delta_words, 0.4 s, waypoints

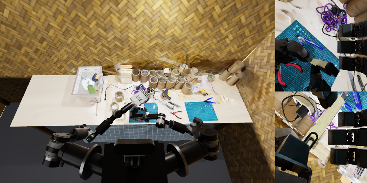R 58 1289 573, 18 -1 98, 98 0 -18, 9, tips -109 -70 127, -97 -95 116, -63 -100 116, -42 -120 110. L 84 1205 566, 0 100 0, 19 0 98, 41, tips -109 66 131, -109 113 132, -84 131 131, -61 150 124. Camera 1378, 2 86 51, 100 -2 0

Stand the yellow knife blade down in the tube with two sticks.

R right 0 tipaway 0 close 1t500500500i500500500m500500500r500500500 L down 10 away 4 tipaway 0 close 24t500504497i516480491m515479491r514479491
